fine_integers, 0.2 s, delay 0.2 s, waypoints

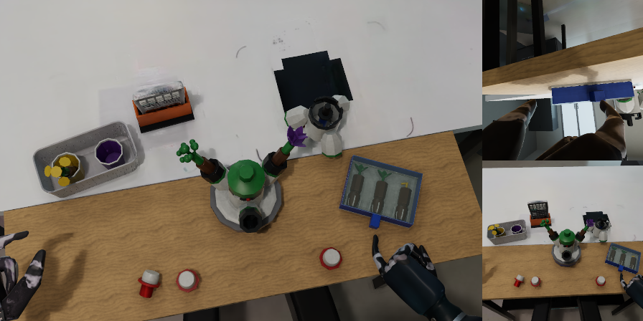R 331 -254 32, 83 -28 -49, 37 93 9, 76, tips 1 79 171, 1 167 178, -12 94 122, -29 102 125, -46 105 121. L 383 343 218, 59 -80 -4, 75 54 38, 28, tips -2 106 158, -3 158 162, 11 110 106, 31 106 108, 49 108 108. Camera 181 63 1005, 34 -5 -94, -15 -99 0
33087,-25424,3176,4477,20332,-1348,7610,62,7874,17097,80,16707,17824,-1218,9410,12225,-2903,10185,12483,-4551,10547,12059,38290,34343,21785,10029,12839,-4210,2771,-240,10567,15757,-260,15843,16191,1136,10999,10628,3065,10571,10766,4919,10849,10792

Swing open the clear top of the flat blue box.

33166,-25279,2502,4128,20145,-1894,8071,62,7915,17092,76,16646,17841,-1218,9410,12225,-2903,10185,12483,-4551,10547,12056,38337,34320,21706,10028,12840,-4201,3287,-234,10637,15738,-260,15832,16190,1136,10999,10628,3066,10570,10774,4919,10849,10792
